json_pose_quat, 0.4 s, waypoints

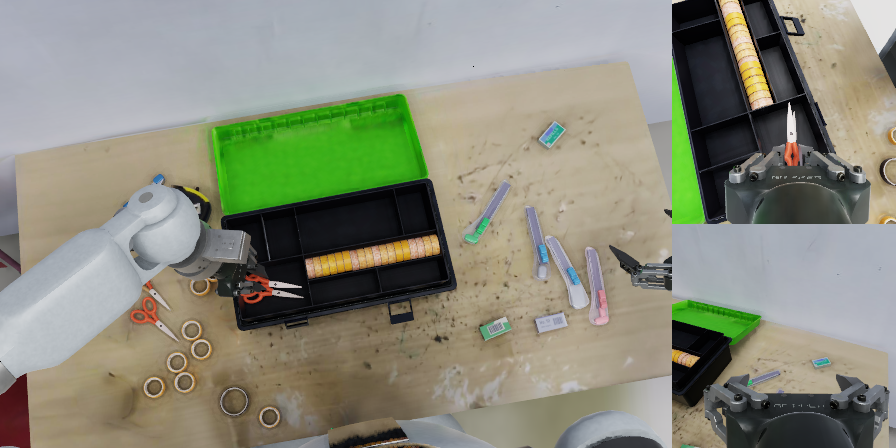R 301 -468 255, 76 30 -57, 36 -93 -2, 102. L 352 97 132, -12 -36 -93, -95 33 0, 17. Camera 95 28 1340, 26 -5 -96, -19 -98 0
{"right": {"position": [0.301, -0.468, 0.255], "rotation": [0.092, -0.872, -0.158, -0.454], "gripper": 0.102}, "left": {"position": [0.352, 0.097, 0.132], "rotation": [0.156, 0.569, -0.799, 0.114], "gripper": 0.017}}

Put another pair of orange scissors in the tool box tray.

{"left": {"position": [0.353, 0.092, 0.108], "rotation": [0.152, 0.576, -0.795, 0.112], "gripper": 0.000}}
